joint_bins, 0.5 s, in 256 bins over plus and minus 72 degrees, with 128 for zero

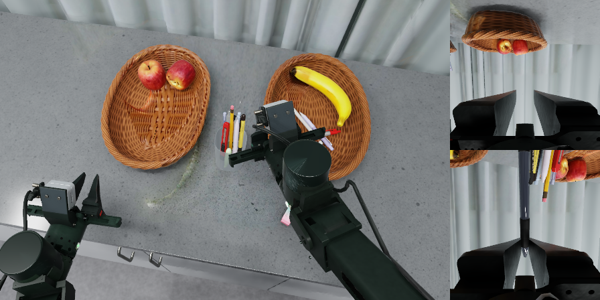R joints 30 89 54 21 5 1, 425 -16 228, 87 41 -26, -43 90 -1, 9. L joints 20 38 8 18 20 5, 284 292 159, 98 0 -19, 0 100 -1, 25. Camera 93 10 775, 42 5 -90, 14 -99 1

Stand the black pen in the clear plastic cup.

138 150 128 163 143 130 0 128 128 128 128 128 128 76
